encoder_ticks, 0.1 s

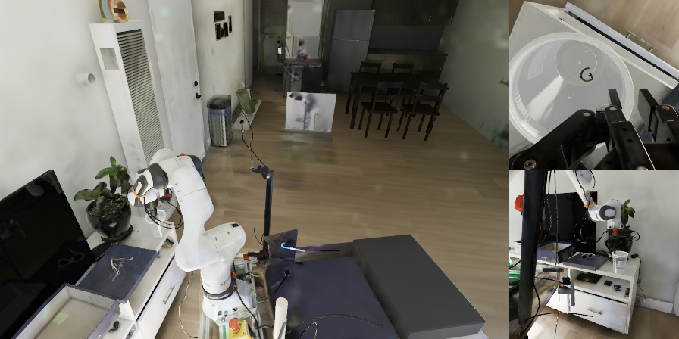R joints -65 44 8 -96 -8 142 -65, 352 -576 651, 0 0 -100, -21 98 0, 22. Camera -61 712 1743, -11 -85 -52, -99 13 0
1303,2550,2137,951,1954,3663,1309,22

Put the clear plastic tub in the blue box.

1306,2548,2135,949,1956,3663,1312,20
